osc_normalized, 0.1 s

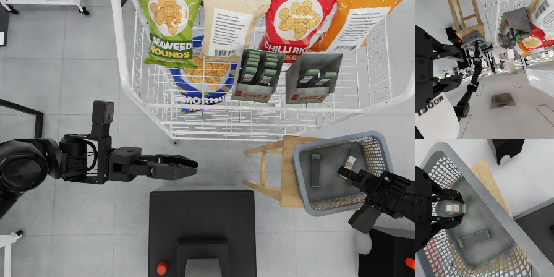R 256 -496 -110, 19 -11 -98, 50 86 0, 29. L 293 22 194, -9 -100 1, -28 4 96, 43. Camera 300 6 697, 11 -3 -99, -2 -100 3

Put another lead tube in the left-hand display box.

[0.013, -0.007, 0.006, -0.003, -0.003, -0.001, 0.59, 0.000, 0.000, 0.000, 0.000, 0.000, 0.000, 0.07]
